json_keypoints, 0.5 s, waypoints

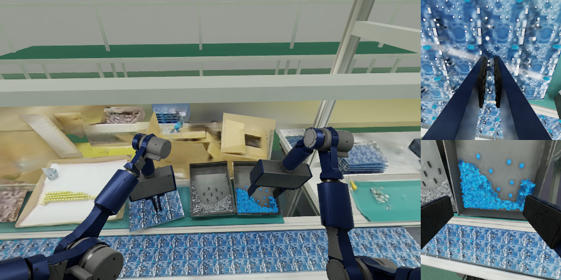R 569 -185 122, 24 19 -95, 5 -98 -19, 86. L 576 195 43, 1 0 -100, 32 -95 0, 8. Base. Camera 115 0 687, 81 0 -59, -1 -100 -1
{"right": {"points": [539.5, -208.4, 236.4, 566.1, -133.2, 132.2, 571.7, -237.2, 112.5]}, "left": {"points": [574.7, 195.4, 163.4, 580.2, 182.0, 43.4, 571.1, 208.8, 43.4]}, "base": [0.0, 0.0, 0.000]}

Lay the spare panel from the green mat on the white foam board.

{"right": {"points": [539.6, -208.3, 236.5, 566.2, -133.1, 132.3, 571.9, -237.1, 112.7]}, "left": {"points": [574.7, 195.3, 163.4, 579.4, 184.3, 43.5, 572.0, 206.3, 43.4]}, "base": [-0.3, 0.1, 0.000]}
